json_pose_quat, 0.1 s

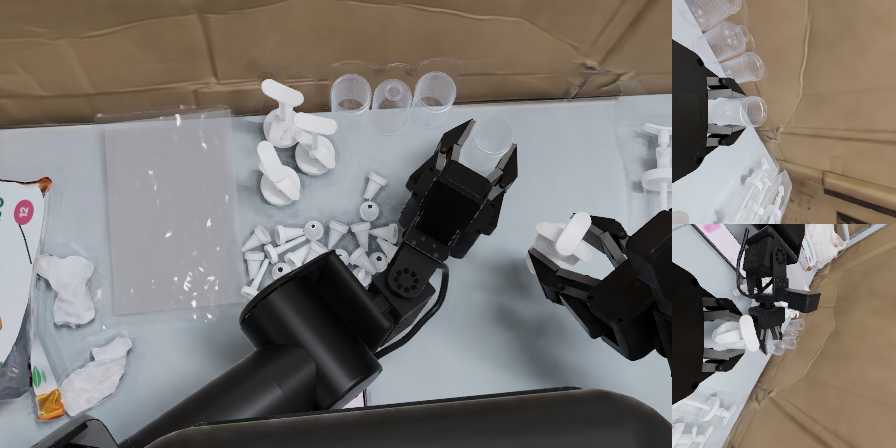R 268 -206 156, 62 42 -66, 56 -83 0, 45. L 391 -162 71, 76 -55 -34, -59 -81 0, 41. Camera 162 13 920, 18 -1 -98, -8 -100 0
{"right": {"position": [0.268, -0.206, 0.156], "rotation": [0.122, -0.870, -0.269, -0.394], "gripper": 0.045}, "left": {"position": [0.391, -0.162, 0.071], "rotation": [0.176, 0.779, -0.253, 0.546], "gripper": 0.041}}

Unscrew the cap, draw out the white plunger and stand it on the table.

{"right": {"position": [0.266, -0.214, 0.147], "rotation": [0.113, -0.877, -0.253, -0.392], "gripper": 0.000}, "left": {"position": [0.394, -0.163, 0.061], "rotation": [0.174, 0.779, -0.256, 0.545], "gripper": 0.000}}
